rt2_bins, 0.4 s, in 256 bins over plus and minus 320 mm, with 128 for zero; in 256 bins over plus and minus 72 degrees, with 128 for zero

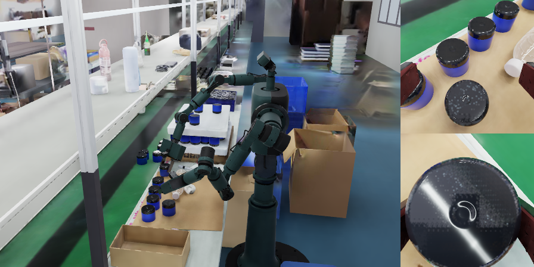R 515 65 45, 29 36 -88, 76 -65 -1, 59. L 416 424 125, 61 -53 -59, -65 -76 0, 76. Camera 86 1829 897, 13 -93 -34, -99 -14 0

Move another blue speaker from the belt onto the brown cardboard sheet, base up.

0 128 128 127 128 128 128 31 128 128 128 128 128 128 31
